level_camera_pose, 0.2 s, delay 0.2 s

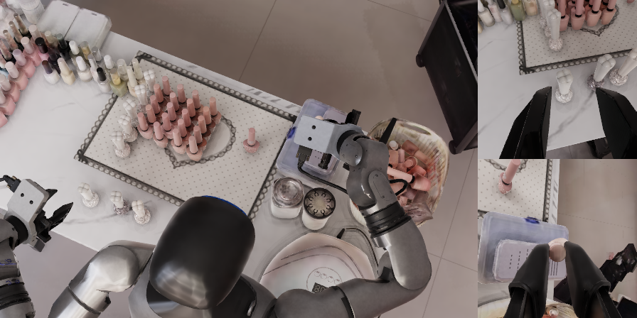R 142 1129 504, -39 71 59, 30 -51 81, 12. L -318 1179 387, 50 56 67, 79 2 -61, 35. Camera 1320, 0 93 37, 100 0 0
R536782376461571559530449581012 L420795347550556567579502439035

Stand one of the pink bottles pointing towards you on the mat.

R515788372444575536549495587000
